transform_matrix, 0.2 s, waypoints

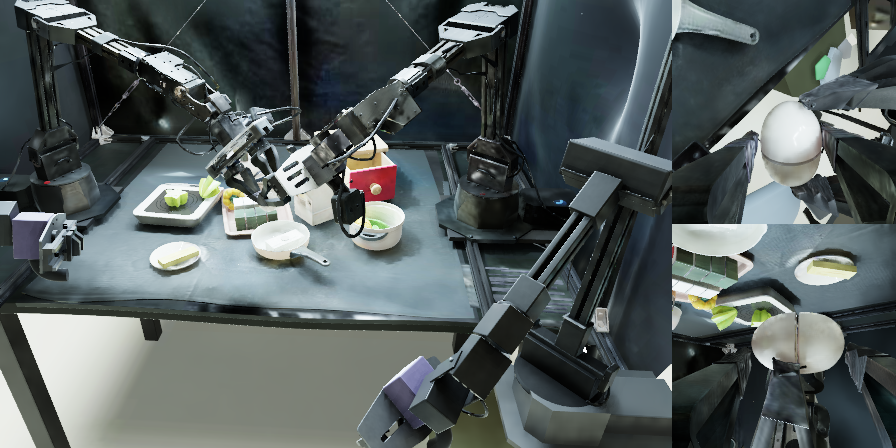R -224 -55 182, 34 62 -71, -88 48 0, 57. L -213 -46 175, -25 -64 -73, -25 -68 69, 37. Camera -1017 -215 598, 86 6 -51, 7 -100 0
right matrix: -0.343 -0.876 0.341 -0.224 -0.618 0.483 0.621 -0.055 -0.708 0.002 -0.706 0.182; gripper: 0.057
left matrix: 0.935 -0.250 -0.253 -0.213 -0.355 -0.681 -0.640 -0.046 -0.012 0.688 -0.725 0.175; gripper: 0.037

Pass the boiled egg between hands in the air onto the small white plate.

right matrix: -0.343 -0.875 0.341 -0.224 -0.617 0.484 0.621 -0.055 -0.709 0.002 -0.706 0.182; gripper: 0.059
left gripper: 0.033
